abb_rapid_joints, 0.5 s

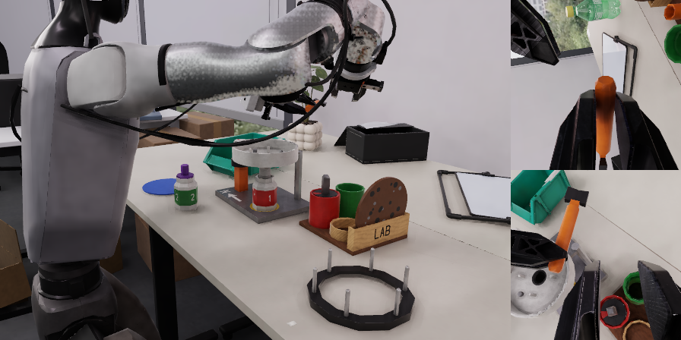R joints -93 -61 49 26 69 61 42, 395 -100 237, 45 66 -59, 73 -66 -17, 26. L joints -82 52 -67 -17 9 24 -23, 367 -36 211, 69 -65 -33, -19 27 -94, 12. Camera -116 -660 327, 49 82 -29, 86 -51 0
T_ROB_R: MoveAbsJ [-92.7,-60.7,48.7,26.4,68.8,61.1,42.4], vmax, fine, tool0;
T_ROB_R: g_MoveTo 26.0;
T_ROB_L: MoveAbsJ [-82.1,51.7,-67.1,-16.9,9.3,24.0,-22.6], vmax, fine, tool0;
T_ROB_L: g_MoveTo 12.4;

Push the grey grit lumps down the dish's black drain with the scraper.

T_ROB_R: MoveAbsJ [-91.8,-61.3,48.4,25.1,68.4,58.9,42.8], vmax, fine, tool0;
T_ROB_R: g_MoveTo 27.3;
T_ROB_L: MoveAbsJ [-79.9,55.0,-55.5,-8.5,-12.5,12.9,-30.5], vmax, fine, tool0;
T_ROB_L: g_MoveTo 0.0;
